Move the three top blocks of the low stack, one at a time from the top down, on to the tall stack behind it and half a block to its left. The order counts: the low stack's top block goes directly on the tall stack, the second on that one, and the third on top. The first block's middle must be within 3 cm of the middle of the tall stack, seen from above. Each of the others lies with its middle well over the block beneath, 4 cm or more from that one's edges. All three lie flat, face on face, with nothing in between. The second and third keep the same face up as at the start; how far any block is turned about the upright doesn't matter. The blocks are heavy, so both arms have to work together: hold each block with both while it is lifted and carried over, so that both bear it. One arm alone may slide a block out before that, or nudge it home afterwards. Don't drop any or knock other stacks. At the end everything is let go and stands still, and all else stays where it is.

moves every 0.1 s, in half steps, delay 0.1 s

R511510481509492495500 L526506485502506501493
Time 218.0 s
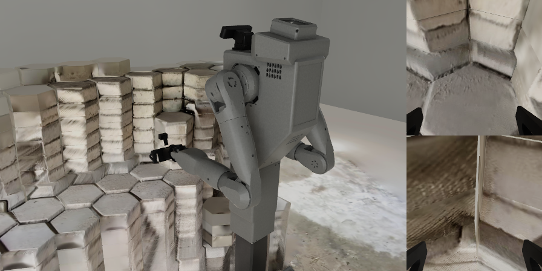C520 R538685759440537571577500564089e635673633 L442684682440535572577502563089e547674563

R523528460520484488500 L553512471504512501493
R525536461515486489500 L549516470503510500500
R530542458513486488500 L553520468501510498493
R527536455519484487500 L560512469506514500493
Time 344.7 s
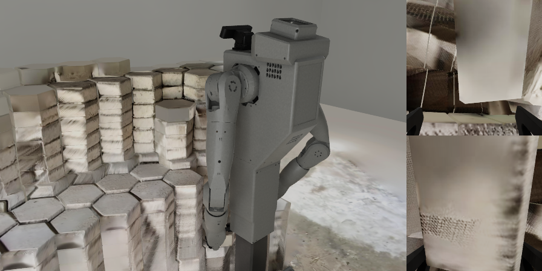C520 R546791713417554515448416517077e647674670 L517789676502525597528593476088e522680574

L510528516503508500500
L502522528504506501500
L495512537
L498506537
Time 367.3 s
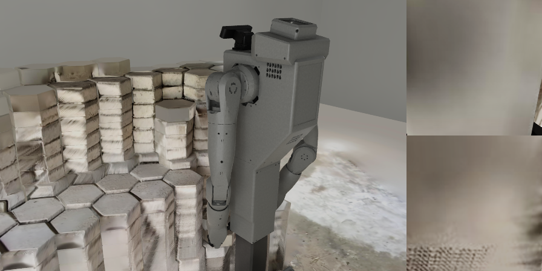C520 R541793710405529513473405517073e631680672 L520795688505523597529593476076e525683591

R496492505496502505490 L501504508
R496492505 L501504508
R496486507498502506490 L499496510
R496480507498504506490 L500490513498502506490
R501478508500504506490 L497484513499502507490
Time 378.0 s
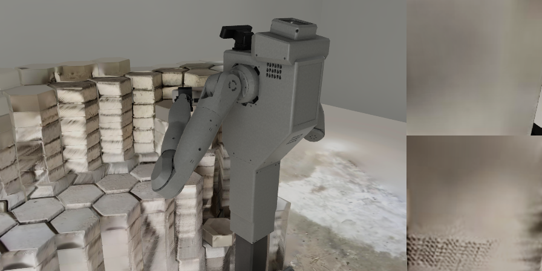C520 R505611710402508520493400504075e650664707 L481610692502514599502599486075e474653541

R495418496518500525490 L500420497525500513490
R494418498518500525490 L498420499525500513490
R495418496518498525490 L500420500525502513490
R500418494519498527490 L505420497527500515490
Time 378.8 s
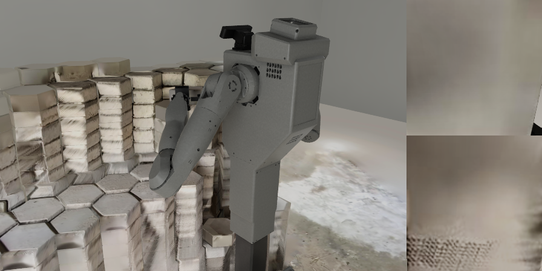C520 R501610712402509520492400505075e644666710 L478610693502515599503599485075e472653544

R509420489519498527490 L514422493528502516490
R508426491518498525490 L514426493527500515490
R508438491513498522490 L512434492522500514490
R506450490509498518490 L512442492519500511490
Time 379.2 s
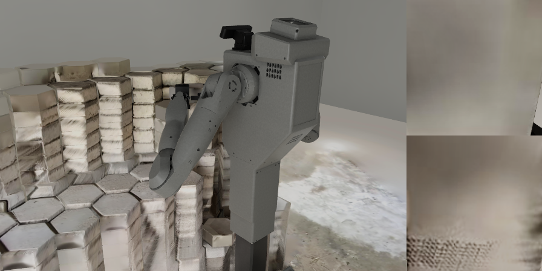C520 R501607712402506521494400501075e644666710 L478607693503511599501599489075e471653544

R505460491506498515490 L509446492517500511490
R504464493504498514490 L508450494517498511490
R504466493504498514490 L507452495517498511490
R504468493504498514490 L507452495515498510490
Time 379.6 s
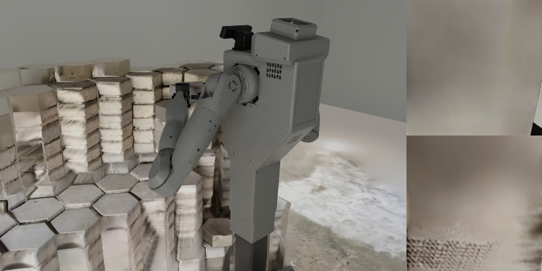C520 R502606712402504521496400499075e643666710 L478605693503509600500600491075e471653544

R504466493504498514490 L508452494515498510490
R502468491504498514490 L508454494515498510490
R502468491504498514490 L508454494515498510490
R502468491504498514490 L507454495515498510490
R502468491504498514490 L507454495515498510490
R502468491504498514490 L508454494515498510490
R502470491504498514490 L508456494515498510490
R502470491504498514490 L508456494515500510490
R502468491504496514490 L508456494515500510490
R502470491504496514490 L507456495517498511490
R502470491504496514490 L507454495517498511490
R502470491504498514490 L508456494515498510490
R500500500500500500490 L500500500500500500490
hold
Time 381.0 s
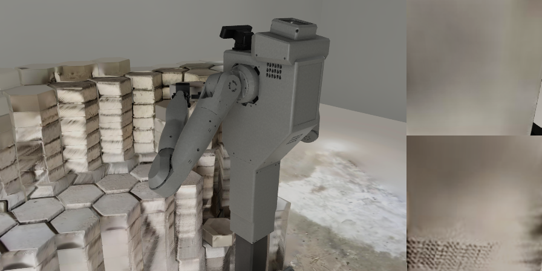C520 R502605712402504521496400499075e643666710 L478605693503509600500600491075e471653544

R509498495 L509494495
R517490489503498505490 L519484490506498508490
R526482485505498509490 L526474488510498513490
R528478485507498511490 L527470486511498515490
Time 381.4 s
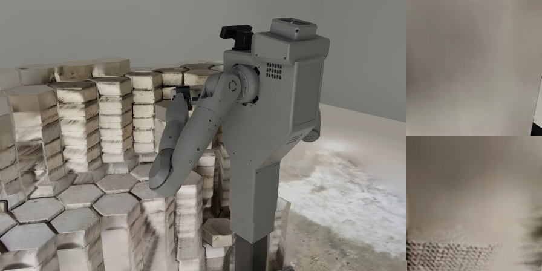C520 R503609712403509522491400502076e646665709 L480610693504514599506599486075e472653543

R527476483508498512490 L528470485511498515490
R527478483507498511490 L528470485511498515490
R527480483507498511490 L527472486511498515490
R528480482507498511490 L527472486511498515490
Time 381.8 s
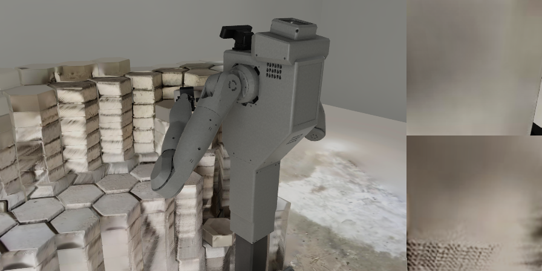C520 R508610710403509522491400502076e653663707 L485610691504513599506599486075e474653540

R528480482507498511490 L528472485511498515490
R528480482507498511490 L528472485511498515490
R528478482507498511490 L528470485511500515490
R528478482507498511490 L528470485511500515490
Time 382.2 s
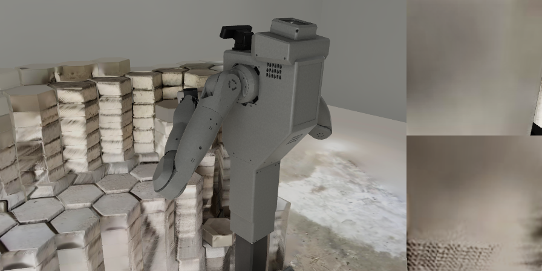C520 R512611708403509522491400502076e660659705 L489612689504514599506599486075e477653538

R519474487507498511490e529486488 L520468488512498513490
R511472491508498512490 L511466493512498513490
R504472493508498512490 L504464495511498515490
R502470494507498514490 L504462495511498515490
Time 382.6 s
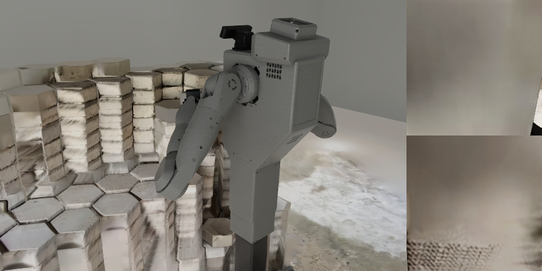C520 R515612707403510522491400502076e664657703 L492612688504514599506599486075e478653537

R502470494507498514490 L504462495511498515490
R502470494507498514490 L504464495511498515490
R501470493508498512490 L504464495512498513490
R502472494507498511490 L504468495511500512490
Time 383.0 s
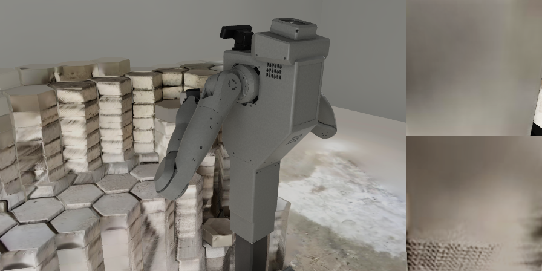C520 R515611707403508522492400501076e664657703 L492612688504513599505599486075e478653537

R502476494505498509490 L503472497509500511490
R502476494505498509490 L504472495509500511490
R502478494504498508490 L504476498508500509490
R504482495503498505490 L504482498506500505490
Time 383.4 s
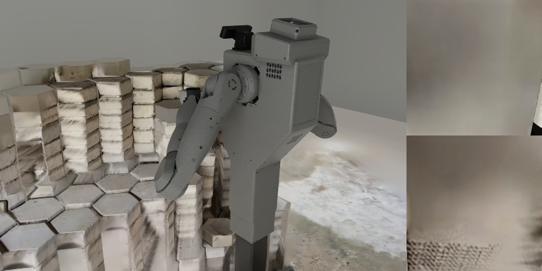C520 R515610707403505522494400499076e664657703 L492610688503511599502599488075e478653537

R503488497 L503490500
R504492495 L503494500
R503492497 L503494500
R503492497 L503496500
R500488497502500504490 L500490500503500503490
R497484497 L497486500
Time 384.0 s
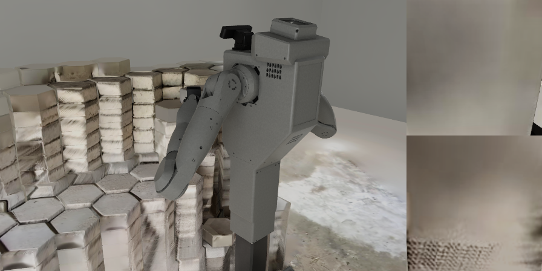C520 R515609707402504521495400498076e664657703 L492609688502510599501599490075e478653538

R496480499503498505490 L497482500505500504490
R496480499503498505490 L497482500
R496482499503498505490 L494486500503500503490
R493482499502498507490 L494486500503500503490
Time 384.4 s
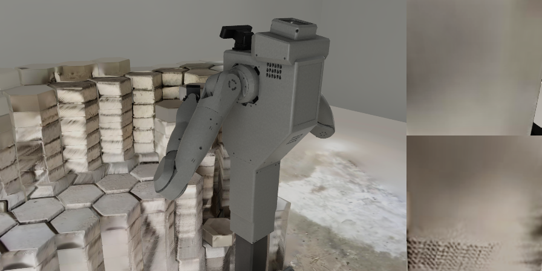C520 R514606707402502521498400496076e662658704 L491606688502508600498600492075e477653538

R492482501502498507490 L494486500503500503490
R493482502 L493486502
R494484500 L496488502502500501490
R497488500 L499492502
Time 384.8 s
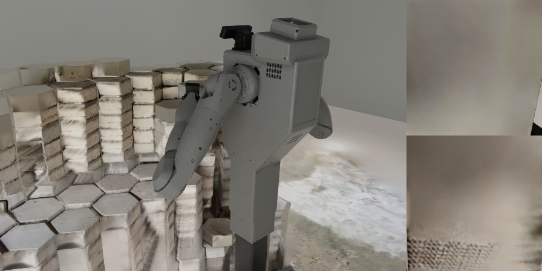C520 R513604707402499520500400494076e659659706 L489603688501506600496600494075e476653539

R498494499
hold
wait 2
R493498502499498502490 L493504502
R483498504 L485504506501500498490
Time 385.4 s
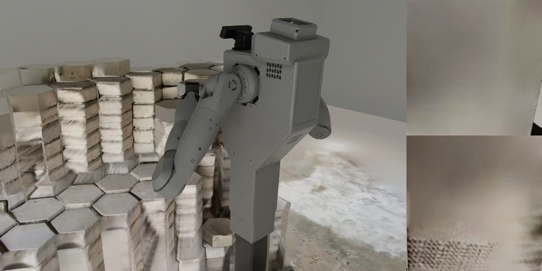C520 R512603707402499520500400494076e658660706 L489602688501505600495600495075e475653540

R474500509502498501490 L475506508503498497490
R468500513 L471510510
R467500511500498500490 L471510510501498496490
R467500514501498498490 L470508511
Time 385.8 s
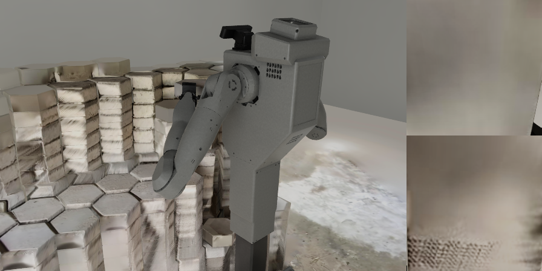C520 R507603709402499518500400492076e652662709 L484603689499504600495600496075e475653540

R469498516 L473508514501498496490
R470500517500496500490 L473508514
R469500518 L474510515501498496490
R470502520 L473510517
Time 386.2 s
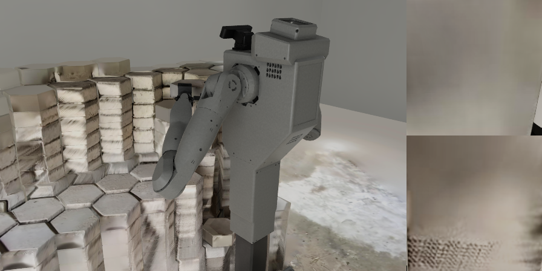C520 R501604711401500516499400491076e646664712 L479604692497503600497600497075e475654541

R474502522499498502490 L476510519500498497490
R475502523 L479510522
R477504525499496502490 L479510522500498497490
R477502525 L479508522
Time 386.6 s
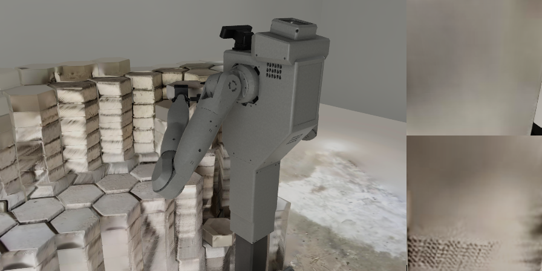C520 R497606715401501515498400491076e642665714 L474606695496503600498600497075e474655544

R477504525 L479510522498498496490
R478504523497498503490 L482510521
R486500517 L488506514
R488500514 L491506511498498496490
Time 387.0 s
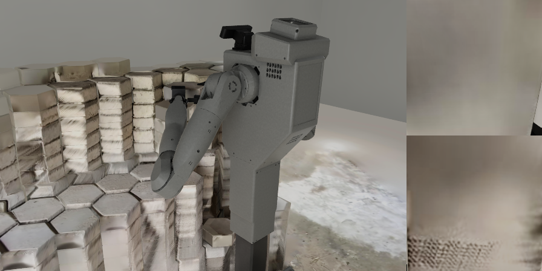C520 R493609719401501513497400492076e639665715 L471609699494504600498600496075e473657547

R490500512499498502490 L492506509
R488500514 L493506512
R491500511 L494508510
R492500509497498503490 L495506509498500499490
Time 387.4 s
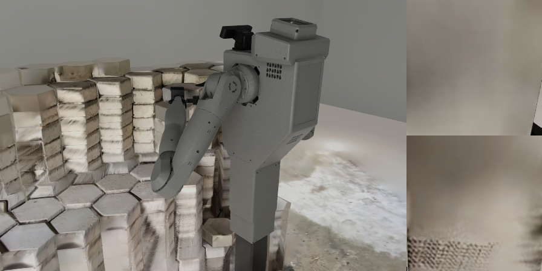C520 R491610721401502512497400492076e638665716 L469611700493504600499600496075e473658549

R492500509 L494506508
R491500511 L494506508498498499490
R494498508497498500490 L496504507
R498494506 L499500504
